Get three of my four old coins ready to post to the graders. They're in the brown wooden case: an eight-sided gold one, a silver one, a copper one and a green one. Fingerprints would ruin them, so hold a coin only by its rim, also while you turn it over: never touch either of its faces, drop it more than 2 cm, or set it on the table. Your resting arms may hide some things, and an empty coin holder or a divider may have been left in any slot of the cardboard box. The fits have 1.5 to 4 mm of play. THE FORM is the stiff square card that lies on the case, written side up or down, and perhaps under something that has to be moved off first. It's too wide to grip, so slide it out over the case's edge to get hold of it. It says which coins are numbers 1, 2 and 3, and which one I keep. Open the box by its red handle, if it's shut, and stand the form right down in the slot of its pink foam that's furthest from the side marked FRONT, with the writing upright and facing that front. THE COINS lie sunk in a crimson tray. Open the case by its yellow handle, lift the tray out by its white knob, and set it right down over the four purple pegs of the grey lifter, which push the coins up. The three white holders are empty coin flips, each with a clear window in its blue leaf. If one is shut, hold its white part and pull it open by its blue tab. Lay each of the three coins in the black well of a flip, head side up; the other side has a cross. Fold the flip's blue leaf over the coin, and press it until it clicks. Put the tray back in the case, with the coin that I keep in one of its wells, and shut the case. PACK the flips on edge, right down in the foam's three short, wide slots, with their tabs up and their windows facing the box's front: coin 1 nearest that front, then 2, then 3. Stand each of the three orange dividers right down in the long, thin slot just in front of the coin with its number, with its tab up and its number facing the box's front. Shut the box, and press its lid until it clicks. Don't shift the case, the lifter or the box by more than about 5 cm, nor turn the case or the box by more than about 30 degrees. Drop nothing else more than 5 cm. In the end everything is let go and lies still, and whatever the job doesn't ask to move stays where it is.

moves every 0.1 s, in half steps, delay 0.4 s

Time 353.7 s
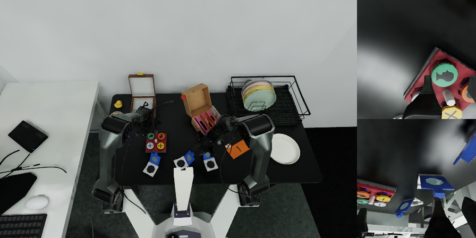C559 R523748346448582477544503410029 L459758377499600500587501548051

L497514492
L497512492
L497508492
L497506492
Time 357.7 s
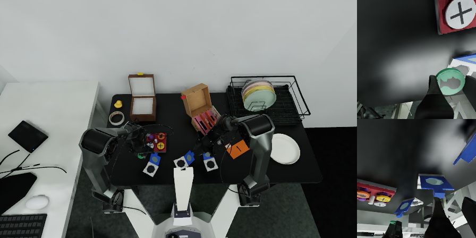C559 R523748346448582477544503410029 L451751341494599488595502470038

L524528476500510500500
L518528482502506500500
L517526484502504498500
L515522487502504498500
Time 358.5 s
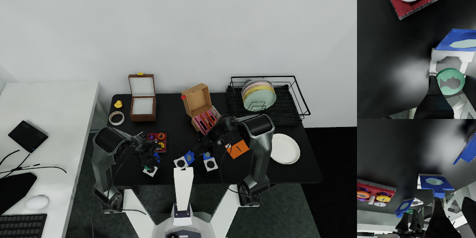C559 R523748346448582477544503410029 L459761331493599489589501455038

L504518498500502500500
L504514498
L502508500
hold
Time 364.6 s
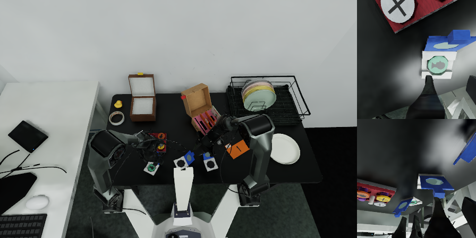C559 R523748346448582477544503410029 L464748335494599490588501453046

L523502550494500503500
L520546540494500503500
L517572533
L514554527
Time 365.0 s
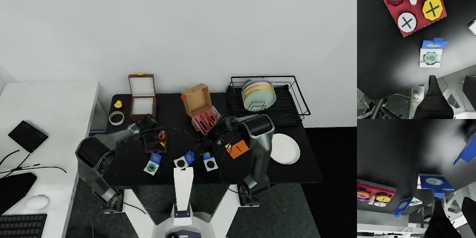C559 R523748346448582477544503410029 L467730343494599489589501454039

L515556529502500498500
L514562527
L512574525
L512580521
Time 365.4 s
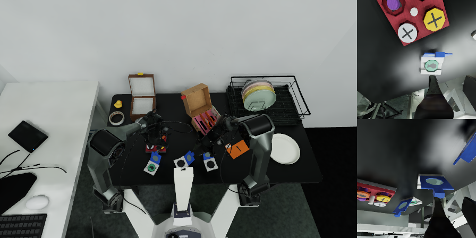C559 R523748346448582477544503410029 L469739348491598485589501454039

L510580519
L507570511
L505558506
L502534504
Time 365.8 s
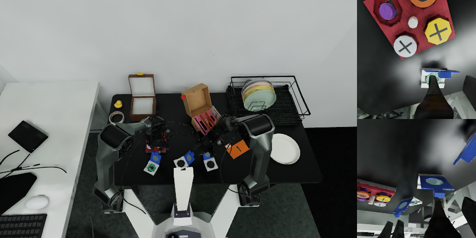C559 R523748346448582477544503410029 L470751350490598484589501454039

L502516504
L502498498
L499488490
L494480480
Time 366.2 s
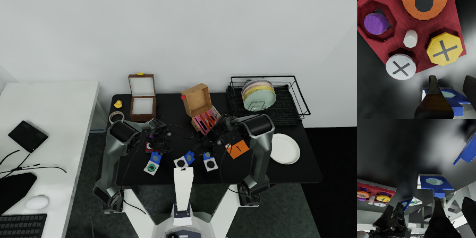C559 R523748346448582477544503410029 L471761351491599485588501453039

L492474475
L489476471500500498500
L489478467
L489484463
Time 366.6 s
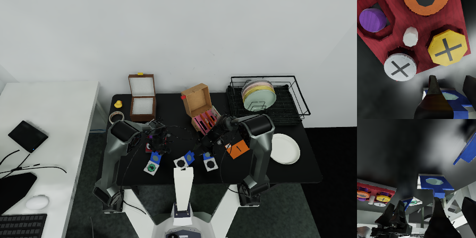C559 R523748346448582477544503410029 L470760349491598485588501453039

L486490457500500500500
L483500451498500500500
L481506446496498500500
L481516449496498500500
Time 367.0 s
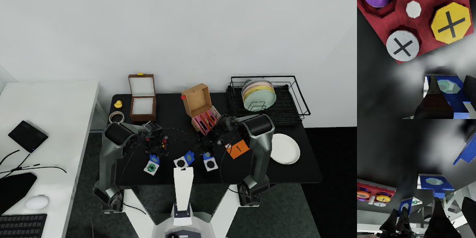C559 R523748346448582477544503410029 L466757344490598484588501453039

L486520457496498500500
L491520469
L496520476498498500500
L498522480
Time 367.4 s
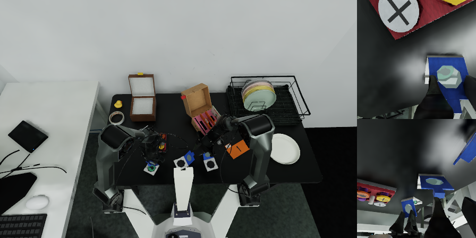C559 R523748346448582477544503410029 L462758335488597481588501452039

L499522484496498500500
L499520486
L501514490
L501514492
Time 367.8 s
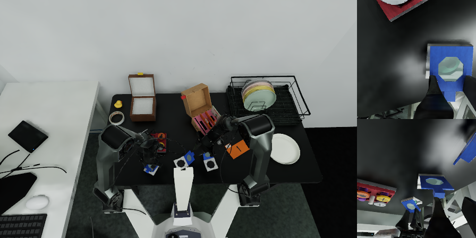C559 R523748346448582477544503410029 L460762330488597480588501452039

L501516494
L501516494498500500500
L504512496
L504510498
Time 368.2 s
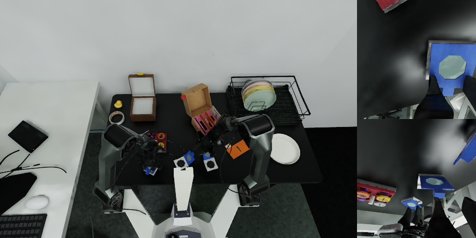C559 R523748346448582477544503410029 L459764328488597479588501453039

L504510498
L504508498
L506504499
L504504500
